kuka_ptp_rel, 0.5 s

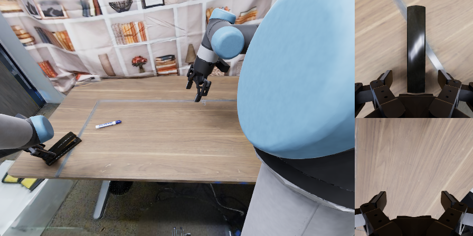R joints -179 -71 90 -103 -73 71, 578 -30 201, -10 29 -95, -94 -34 0, 85. L joints -149 -75 126 -149 -106 62, 385 560 59, 27 -16 -95, -52 -85 0, 72. Camera 28 17 633, 69 2 -73, 2 -100 -1

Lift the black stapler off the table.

R: GRIP(85.0)
L: PTP_REL {A1 -0.48, A2 1.92, A3 0.52, A4 -2.67, A5 -0.01, A6 -0.10}
L: GRIP(31.5)
